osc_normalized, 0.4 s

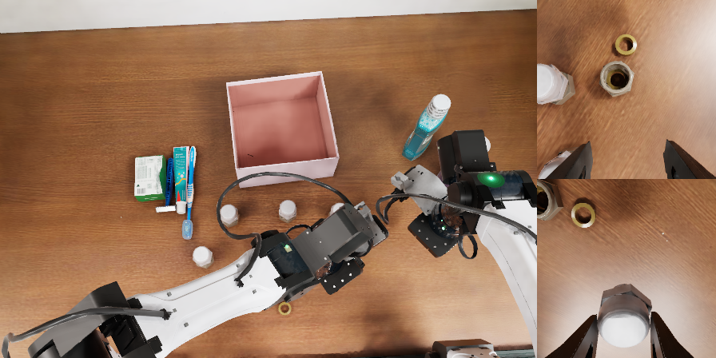R 229 -249 105, 6 -2 -100, 62 -78 5, 31. L 203 -102 90, 27 -45 -85, -86 -51 0, 43. Camera 18 17 894, 37 0 -93, -4 -100 -2

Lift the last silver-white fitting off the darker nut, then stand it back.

[0.014, 0.329, -0.024, 0.039, -0.041, 0.063, 0.60, -0.197, 0.269, -0.003, -0.009, -0.018, -0.212, 0.07]
